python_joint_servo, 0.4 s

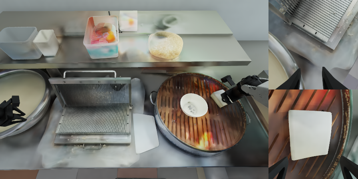R joints -56 -71 83 91 -71 -54 -11, 572 -499 186, 28 -19 -94, 36 -89 28, 81. L joints -26 58 26 -92 -2 17 79, 412 597 248, 22 -36 -91, -85 -53 0, 33. Torso joints -135. Base. Camera 161 59 849, 57 0 -82, 1 -100 0
right.servo_j([-0.975, -1.241, 1.451, 1.581, -1.244, -0.949, -0.189])
right.gripper.move(0.081)
left.servo_j([-0.456, 1.005, 0.453, -1.611, -0.042, 0.297, 1.373])
left.gripper.move(0.033)
torso.move(-0.135)
base.move(0.000, 0.000, 0.000)

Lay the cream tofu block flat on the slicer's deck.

right.servo_j([-1.156, -1.165, 1.640, 1.343, -1.245, -0.949, 0.217])
right.gripper.move(0.090)
